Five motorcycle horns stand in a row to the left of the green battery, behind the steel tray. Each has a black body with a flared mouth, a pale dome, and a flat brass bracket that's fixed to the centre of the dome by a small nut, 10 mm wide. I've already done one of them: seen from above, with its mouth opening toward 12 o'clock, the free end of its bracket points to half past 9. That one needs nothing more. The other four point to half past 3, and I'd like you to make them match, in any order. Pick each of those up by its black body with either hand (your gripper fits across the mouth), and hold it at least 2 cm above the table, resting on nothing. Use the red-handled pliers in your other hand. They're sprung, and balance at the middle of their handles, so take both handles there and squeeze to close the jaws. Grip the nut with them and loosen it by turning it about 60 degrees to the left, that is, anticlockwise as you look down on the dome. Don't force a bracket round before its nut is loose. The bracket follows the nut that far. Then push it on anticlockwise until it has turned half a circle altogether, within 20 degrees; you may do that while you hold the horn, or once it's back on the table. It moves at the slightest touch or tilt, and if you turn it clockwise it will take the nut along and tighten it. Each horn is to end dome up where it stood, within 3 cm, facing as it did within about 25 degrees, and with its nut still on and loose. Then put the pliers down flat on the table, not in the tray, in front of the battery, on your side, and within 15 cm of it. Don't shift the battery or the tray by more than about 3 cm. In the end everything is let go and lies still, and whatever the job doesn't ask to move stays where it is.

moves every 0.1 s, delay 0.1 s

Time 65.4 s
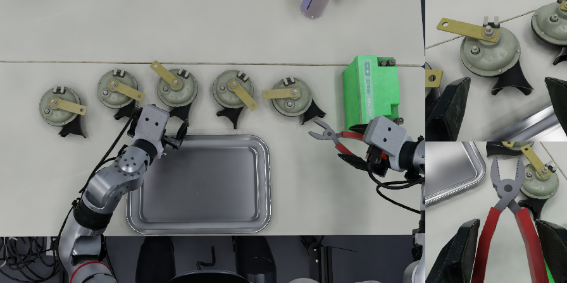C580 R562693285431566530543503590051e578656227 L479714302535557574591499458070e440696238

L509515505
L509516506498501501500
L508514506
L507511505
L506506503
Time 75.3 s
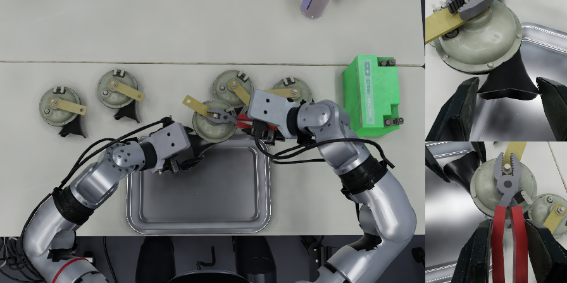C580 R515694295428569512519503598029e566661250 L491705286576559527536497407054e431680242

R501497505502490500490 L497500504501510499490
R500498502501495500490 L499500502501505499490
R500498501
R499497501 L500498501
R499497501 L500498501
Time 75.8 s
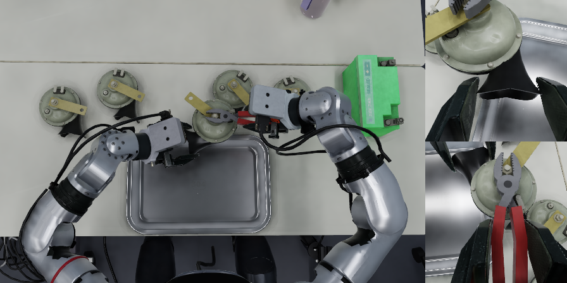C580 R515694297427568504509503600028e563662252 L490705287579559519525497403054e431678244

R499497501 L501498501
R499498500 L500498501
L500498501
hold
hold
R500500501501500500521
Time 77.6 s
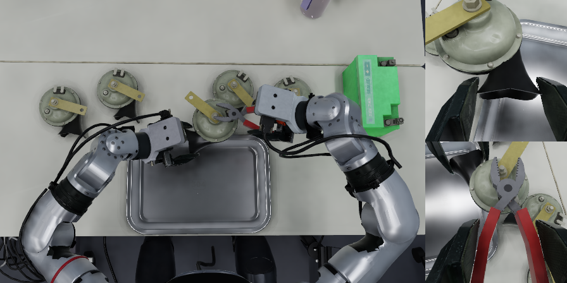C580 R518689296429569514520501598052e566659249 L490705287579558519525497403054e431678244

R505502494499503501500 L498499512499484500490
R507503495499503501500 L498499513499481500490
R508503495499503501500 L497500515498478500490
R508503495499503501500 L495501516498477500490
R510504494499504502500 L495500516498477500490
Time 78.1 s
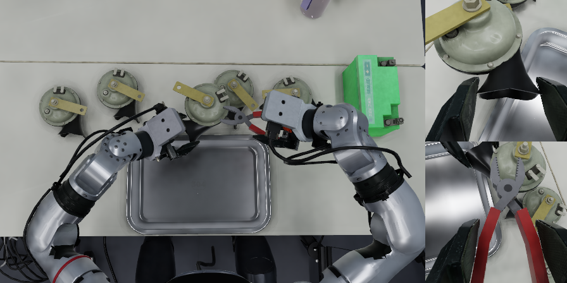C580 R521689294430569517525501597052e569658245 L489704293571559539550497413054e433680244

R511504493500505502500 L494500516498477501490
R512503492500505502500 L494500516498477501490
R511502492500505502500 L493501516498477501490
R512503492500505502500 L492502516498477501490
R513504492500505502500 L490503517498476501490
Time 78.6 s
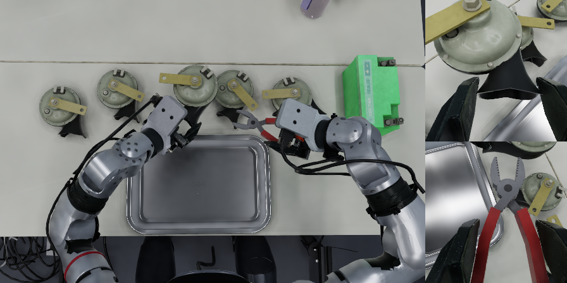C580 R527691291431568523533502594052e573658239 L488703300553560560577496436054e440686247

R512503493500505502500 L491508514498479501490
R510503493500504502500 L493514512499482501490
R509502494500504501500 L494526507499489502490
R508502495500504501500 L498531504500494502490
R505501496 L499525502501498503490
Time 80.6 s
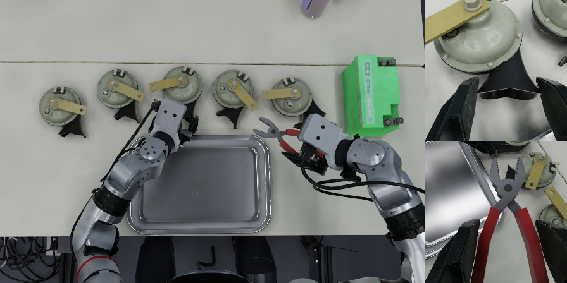C580 R536693286432567531544502590052e577655229 L485723306534561571591496460054e446696242

L502501499
L501501499
hold
hold
hold
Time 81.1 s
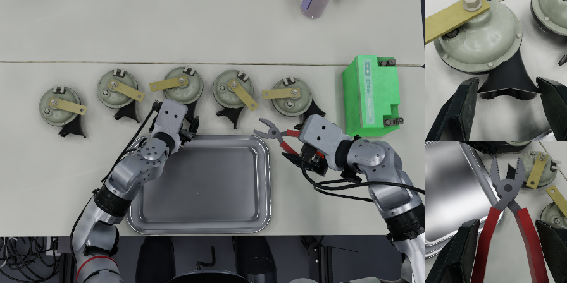C580 R536693286432567531544503590052e577655229 L486723306534561571591497459054e446696242

hold
L500501499500500500517
L500501499500500500517
L500501499500500500514
L498503499
L499503499
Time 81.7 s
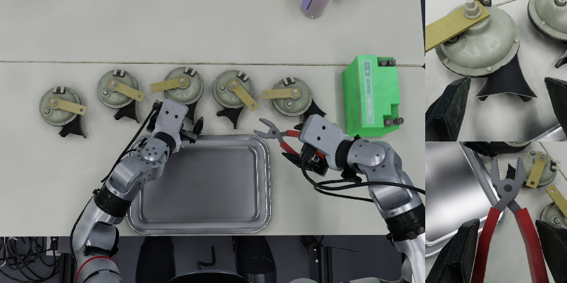C580 R536693286432567531544503590052e577655229 L486722306535560572591497459069e446696242

L499503499
L499503499
L497494496
L496485493
L496470494498498500500
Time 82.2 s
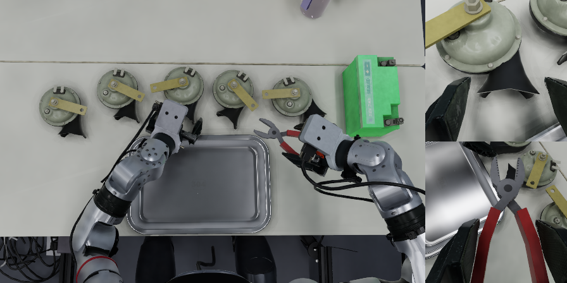C580 R536693286432567531544503590052e577655229 L485722305534561572591498459069e446696242

L497461496498497500500
L499469498
L500474502497496501500
L500475508495493503500
L499483516495494502500
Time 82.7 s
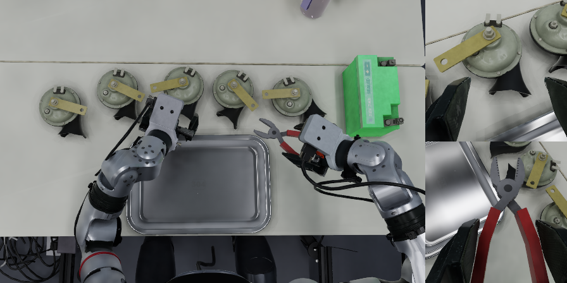C580 R536693286432567531544503590052e577655229 L485708306527564572594500466069e448692247

L494495522496494501500e500480515
R502503499500504500500 L491502531499494501460e496478513
R504505498500508500500 L494502538500493500460
R505508497500513500500 L494503542500493500460
R505510497500516500500 L491503543500492500464
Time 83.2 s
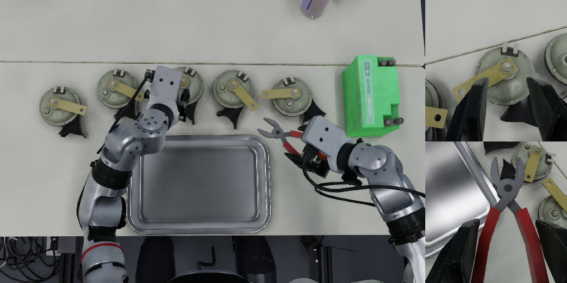C580 R538694285436567536551502586052e577654227 L482707317520567572596499473030e452684254

R506511496500518501500 L491503538500494500476
R507512495500519501500 L491503534500494501495
R507513495500519501500 L493501521501496501500
R506513495500519501500 L494501510501497501500
R507514495499520501500 L497508504
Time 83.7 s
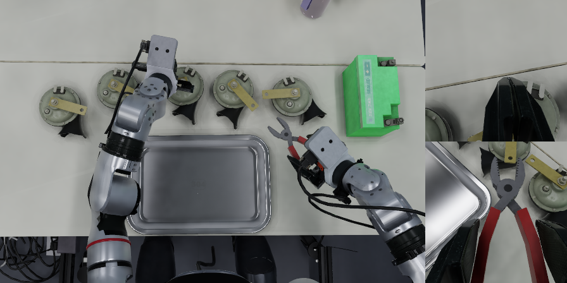C580 R542699284449567553572501569052e577650221 L480708330515567572598498481000e459674260

R509515494499521501500 L499518503
R509515494499521501500 L495520497
R510515494499520501500 L491515492
R509515494499520501500 L490502484503502501500
R510515493499521501500 L493494478502502499500
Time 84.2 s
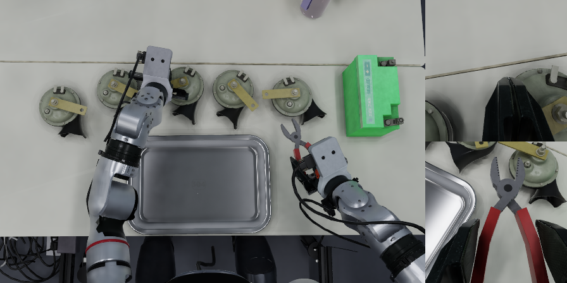C580 R546704282467567567590501543052e577648219 L476718327512568572599500483000e456680257

R510516494499521500500 L501490473502502498500
R507517495499520501500 L509488471502502498500
R505518497499520501500 L516488473503502498500
R504518498499521501500 L520489475503501498500
R503518498499521500500 L526490481
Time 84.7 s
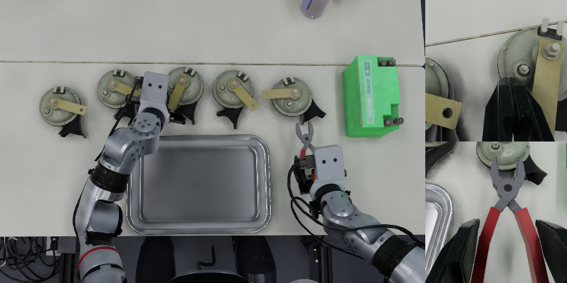C580 R549710281490566574599500513052e578652222 L476718315513568572598501482000e449689250

R503518498499521500500 L531492486
R503518498498520500500 L529494494
R504517499499520499500 L527496499
R505518499499520499500 L517497501
R505519499500520499500 L508497502
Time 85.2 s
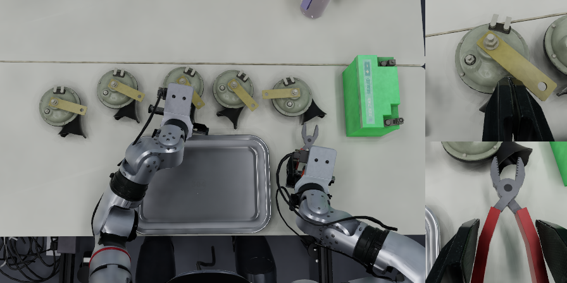C580 R550718281515568572598502478052e578667229 L489716310515567573598499481000e455694249

R504520499500519498500 L496491495
R503519499500517498500 L493486490
R503514499500512498500 L495485489
R502509499501507498500 L497485492
R500506499501504499500e496513499 L497486493
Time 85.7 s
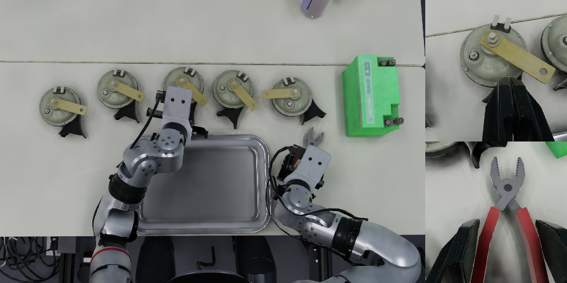C580 R551725281532568566590500456052e574678233 L486713308513566574598500482000e455694248

R498505499501502499500 L498487494
R498502501501501499500 L499488495
R497500502501500499500 L499490495
R496502500501500500500 L500490496
R495502500501500500500 L501489496
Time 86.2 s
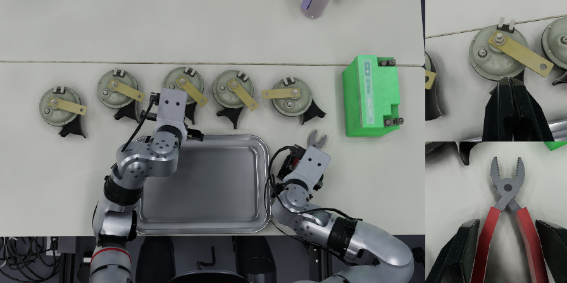C580 R552727281537568564587499451052e573681233 L484708306513566574599500483000e454694249

R495502501501500500500 L501489496
R496502500 L503491497e493494503
R496501500 L504493499e494494503
R495500500 L505496499
R495500500 L507497499
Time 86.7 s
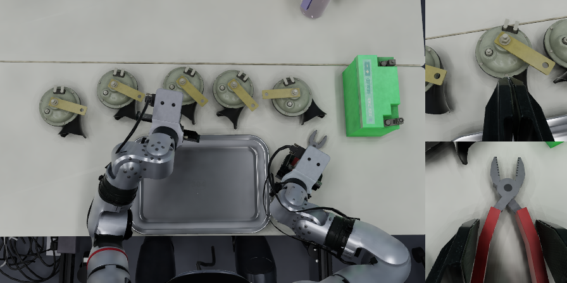C580 R552728281538568563586499449052e572682233 L482707305512567574599501483000e453693249

R495500500 L506497499
R496500500 L506497499
R497500500 L504497500
R498499500 L502497500
hold
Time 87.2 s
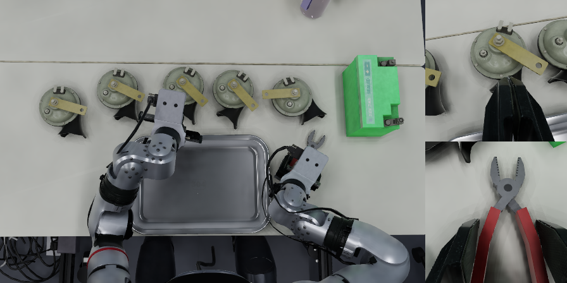C580 R551728281537567564587499450052e572683233 L484706305514566574598500482000e453693249

hold
hold
hold
R500500500500500500527 L507501497500501501540
R500500500500500500527 L515502494500503500540
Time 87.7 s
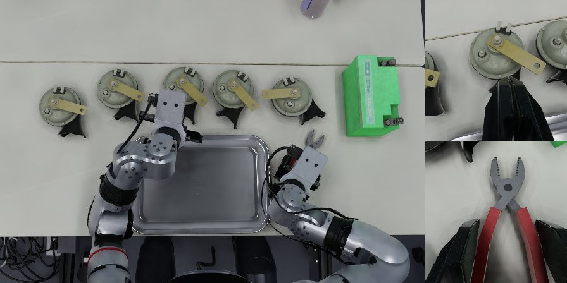C580 R551728281537567564587499451064e573681233 L484706305514566574598500482011e454693249

R501486500500499500514 L526504490500504500540
R502473500500498500500 L531504487500505500540
R504472499499491501500 L535506485500505500533
R505480498499484501500 L534507485501505501518
R503490498499486501500 L524507489501503501505
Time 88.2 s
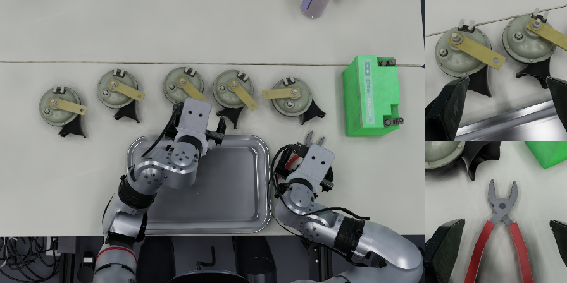C580 R553719282533566568590499457078e575675232 L497706300521565573596498474075e460695249

R502493498498485502500 L523507489500503502500
R504492499498482502500 L528507487500503501500
R507493498498486501500 L524507489500503501500
R503495498498485502500 L524508490500502502500
R505492499499482502500 L529509487500504502500
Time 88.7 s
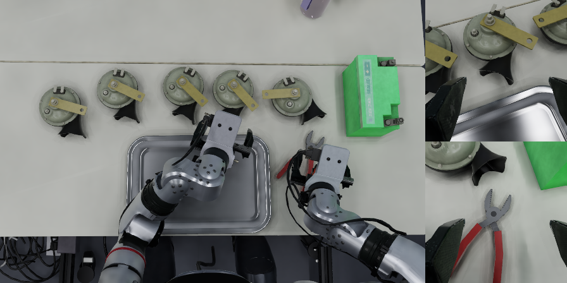C580 R556714282516566573598499480078e579660225 L509708295526564572595498468077e467696248

R508493498499487500500 L525507489500503501500
R507495499498488501500 L524506490501503501500
R507494500499487502500 L530506488501504501500
R510495500499490500500 L525506489500503501500
R518495500501493500500 L525507489500503501500
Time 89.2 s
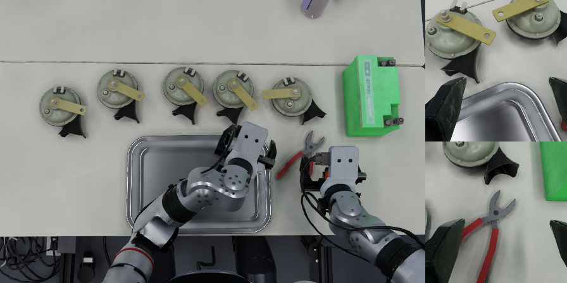C580 R557710281497567574600501503078e577649220 L522710290530564570592498462077e474696246

R528495499502496500500 L530507487501504501500
R529495499 L526505489501504501500
R531493500503497500500 L522506491501503501500
R538492500504496501500 L522506491501503501500
R548489499505496500500 L527506489501504501500
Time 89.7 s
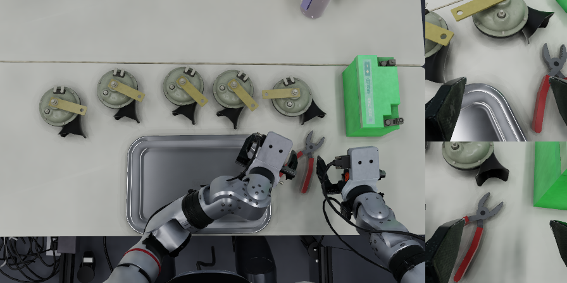C580 R565708281488564576599503513078e575644217 L533711285534564569590499457077e480695245

R535493500503498500500 L518504493
R536492499503498499500 L515505494
R537491499503498499500 L516504493500502500500
R540491498504498498500 L518504492
R535492498503498499500 L514504494501502501500
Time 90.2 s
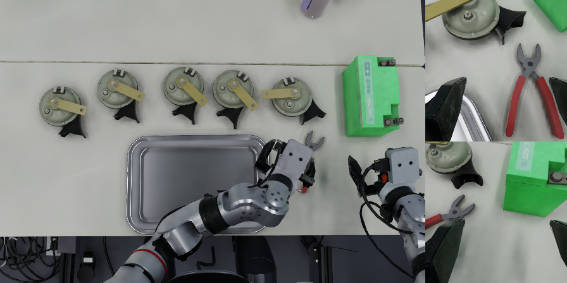C580 R580704281480559578598505521078e575643216 L542712282537564567588499453077e485693244

R527494498 L510503495
R525495499502501498500 L508503496
R518497499e502505498 L506502497e504499497
R518497499501501498500 L506502497501501500500
R518497498 L506501496
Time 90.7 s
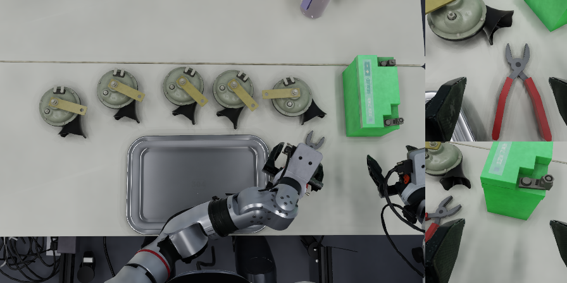C580 R586701282477556580597504525078e576645217 L545713281537564567588500452077e488691243

R520501495499502499500 L507501496
R518497497 L507501496500502500500
R518496498502501499500 L506501497
R518496499 L506501496
R517496499 L506501496
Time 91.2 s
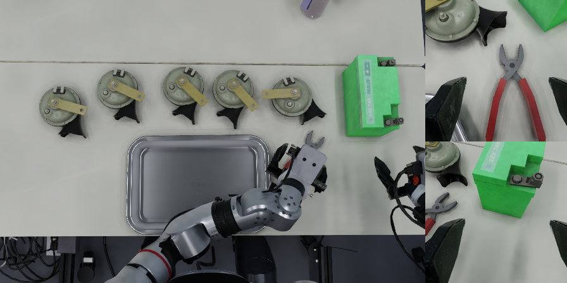C580 R589701281475557578596504528078e577646217 L547713280539564567587499450077e489691243

R515496499501503499500 L504501497
R512497499501503499500 L502501498
R510498499501503499500 L502501498
R510498499501504499500 L502501498
R510498499501504499500 L502501498
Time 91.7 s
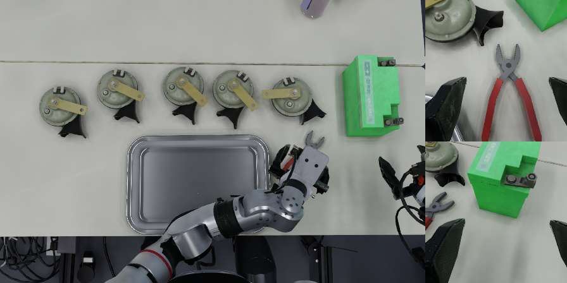C580 R591701281474556579596504529078e577647217 L548714280539564567587499450077e489690243

R509498499500504499500
R507498500
R505499500
R504498500
R502498500
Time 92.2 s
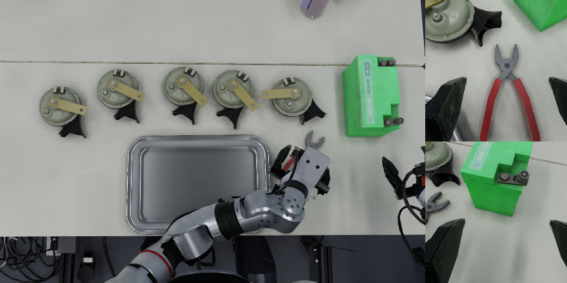C580 R593701281477556579597504526078e577647217 L549714279539563567587500450077e490690242

hold
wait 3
L501510501500503500500
L503519501500507500500
L502516501501505501500
L501516502501504501500
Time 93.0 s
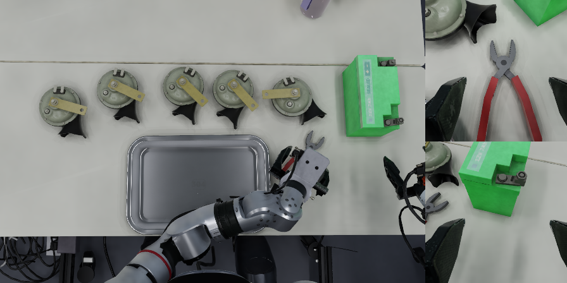C580 R593701281477556579597503525078e577647217 L549717279542564565584499446077e489691243

L501516502500503500500
L502516502500503500500
L500513503501502500500
L499511503
L499507502
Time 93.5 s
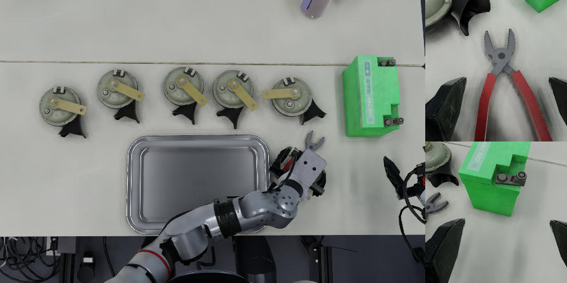C580 R593701281477556579597503525078e577647217 L550724279545564562581499442077e488692242

L499507502
L500507502500501500500
L499508503
L500508502
L499505502
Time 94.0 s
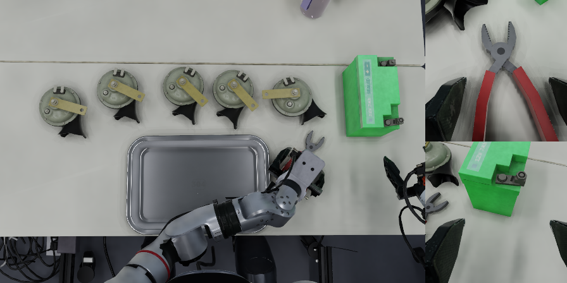C580 R593701281477556579597503525078e577647217 L550727279546564562580499441077e488692242

L499503502
hold
hold
hold
hold
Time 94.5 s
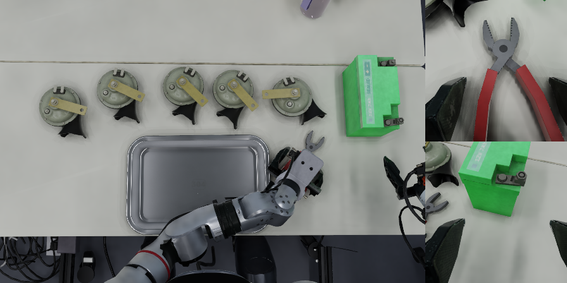C580 R593701281477556579597503525078e577647217 L550728280546564562581499441077e488692242

R494500501501499500493 L500499501500500500470
R489501501501499500493 L500499501500500500470
R483501501501498500495 L500489500500504500483
R480502501 L500480500500509500495
R475502501500497500500 L498467499500514499500
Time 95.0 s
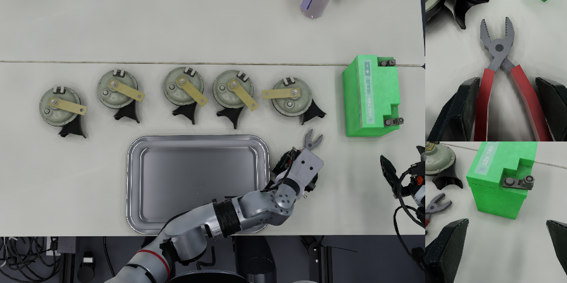C580 R590700281477555580597503525071e576646217 L550727280547563561579501439052e487692243

R471502502500497501500 L494462497499517499500
R478501502 L495472496498513499506
R479501503501497501500 L486479496498510499500
R478501503501497500500 L475482499498508499500
R477500503501497500500 L471481502499507499500
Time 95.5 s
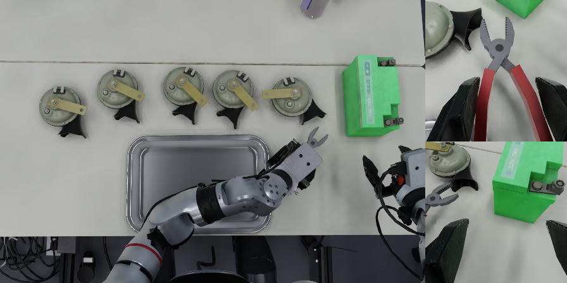C580 R581701281475555580596504527071e575644216 L545715281557564552567501425052e480689249

R477500503501497500500 L471483498498507498500
R477500503501497500500 L467486499498506498500
R476501502501497501500 L461486501499505498500
R483501502 L475488499499504498500
R484501503e503505497 L475488499499504498500
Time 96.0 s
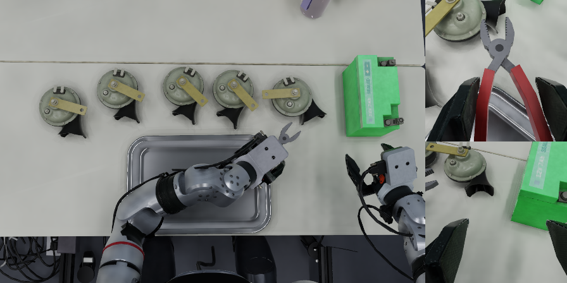C580 R573701282474555580596503529071e575643215 L530710282560564547561502420052e466690253

R483501506501497500500e503506498 L470488501498504498500
R479507504499497500500 L460487504499504498500
R485512498496498500500 L474489501499504498500
R484507503 L474488501499504498500
R483504508500497501500 L470487501499504498500
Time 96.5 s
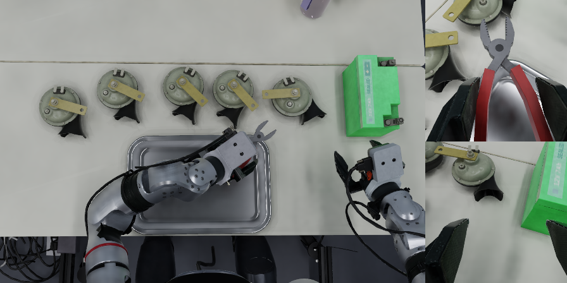C580 R568702284474555580595502530071e576644215 L517707282563565543555501417052e454687253

R481505511501496501500 L460486505500503498500
R485503508501497501500 L474488502499503498500
R486503509501497501500 L473487504500503498500e472484493
R486504512501497501500 L469486505500503498500e468481489
R484506515501497501500 L460484508502503498500
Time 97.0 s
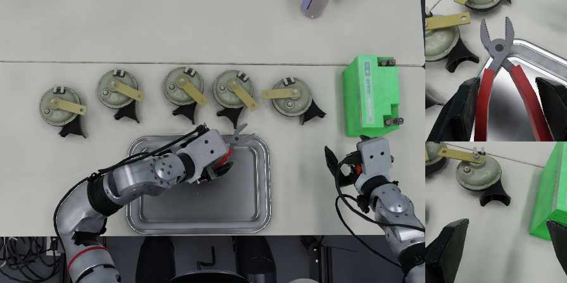C580 R564704287472554579595503531071e577647217 L503704283566566537550498414052e442683250

R490503511 L476486503501504497500
R490502512 L474487505502503498500
R489503514501497500500 L468485506502503498500
R487505516502497500500 L458484510502502499500
R491503512502497499500 L472486508502501498500
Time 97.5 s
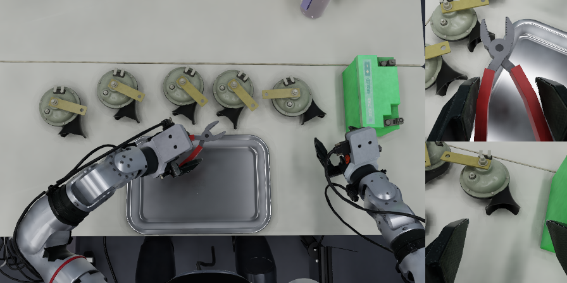C580 R560707292471554579594504533071e578652222 L489700283568566532544497410052e430675243

R492501511502498499500 L472486509502501498500
R491500511 L470486507502501498500
R490501510501497500500 L465485510503500499500
R491500509501497500500 L471486508502501498500
R492499507502497501500 L479488508503500499500
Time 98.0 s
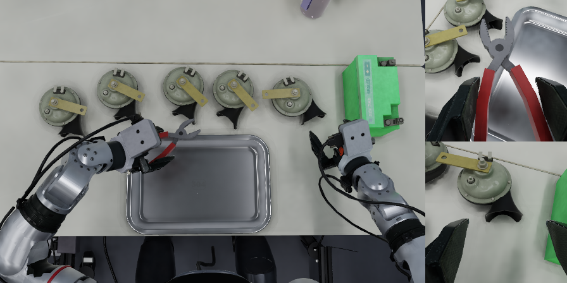C580 R559709296471555578594503533071e578655225 L477697284571565528540496408052e424669237

R491498507502498501500 L481490507
R491498507502498501500 L482491506502499499500
R491498507502497500500 L483491506
R492498506502497500500 L484491507
R492497506502497500500 L485491506
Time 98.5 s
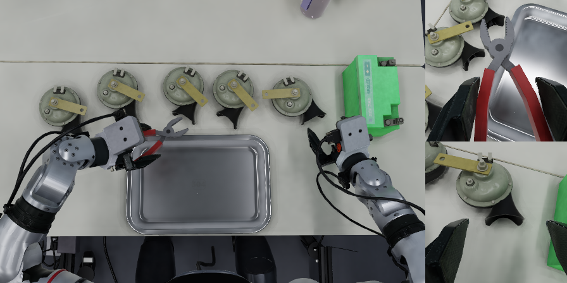C580 R558710298471555578594503533071e578657226 L472695285572564526537496407052e423667235

R491497506502497501500 L485491506502498500500
R491497506502498501500 L485491506
R491497506502498501500 L486492506
R491496505502498501500 L489493505502498500500
R492496504502497500500 L492494505502498500500
